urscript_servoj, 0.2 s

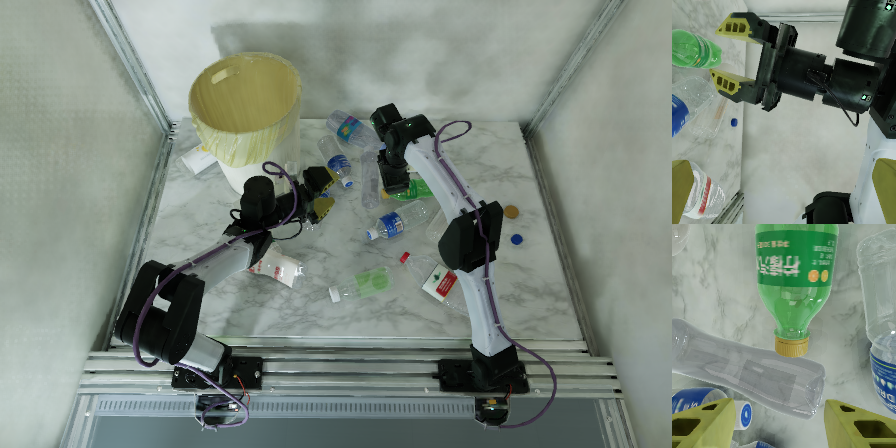R joints 28 138 139 -80 8 103, 468 -103 123, 24 -3 -97, -95 -22 -23, 45. L joints -20 87 44 36 38 -84, 362 50 224, 50 -86 -10, 5 -9 99, 87. Camera -119 47 953, 48 -1 -88, 1 -100 1
servoj([0.4909, 2.4041, 2.4341, -1.3894, 0.1332, 1.7953]) # right
rq_move(131) # right
servoj([-0.3559, 1.5186, 0.7623, 0.6283, 0.6585, -1.4731]) # left
rq_move(16) # left

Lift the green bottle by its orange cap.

servoj([0.4955, 2.4146, 2.4485, -1.4151, 0.1526, 1.8408]) # right
rq_move(130) # right
servoj([-0.3623, 1.5298, 0.7303, 0.6722, 0.6792, -1.4622]) # left
rq_move(13) # left
